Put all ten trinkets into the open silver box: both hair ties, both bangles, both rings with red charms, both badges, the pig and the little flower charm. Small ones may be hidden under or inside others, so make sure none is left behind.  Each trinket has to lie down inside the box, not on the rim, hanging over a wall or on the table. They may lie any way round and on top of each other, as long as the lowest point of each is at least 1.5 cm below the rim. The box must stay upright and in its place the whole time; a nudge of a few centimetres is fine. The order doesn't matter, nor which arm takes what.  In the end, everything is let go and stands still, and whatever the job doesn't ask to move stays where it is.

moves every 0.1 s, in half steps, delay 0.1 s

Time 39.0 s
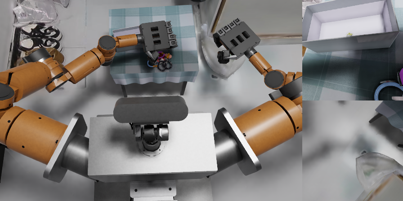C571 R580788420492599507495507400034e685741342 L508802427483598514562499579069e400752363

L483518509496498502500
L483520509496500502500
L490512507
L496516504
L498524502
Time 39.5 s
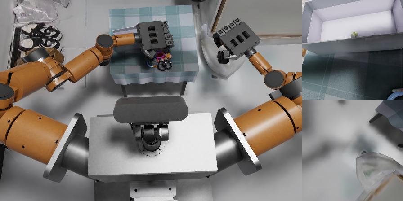C571 R580788420492599507495507400034e685741342 L504807429481598512561502579069e400752363

L498522498
L500516498
L502516498
L509510491
L515504487
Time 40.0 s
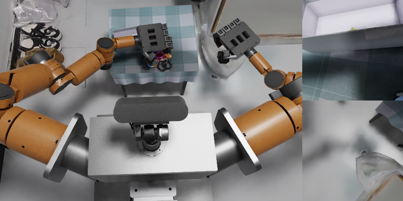C571 R580788420492599507495507400034e685741342 L504812429482598511561502579069e403753361

L512502495500500500495
L506502502500500500495
L502500504500500500495
L502502502500500500495
L502502502500500500495
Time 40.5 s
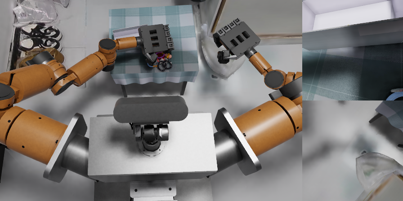C571 R580788420492599507495507400034e685741342 L506812428481598511561502579059e405752361

L502500500498500500495
hold
hold
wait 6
L500488500
L500476500
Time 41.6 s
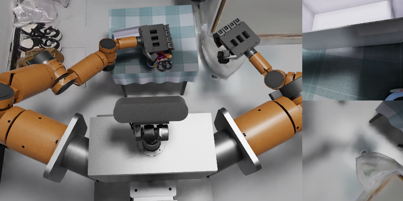C571 R580788420492599507495507400034e685741342 L506812428481598510561503579053e406751361

L498474502
L498474502
L498474502
L498472502
L498472502
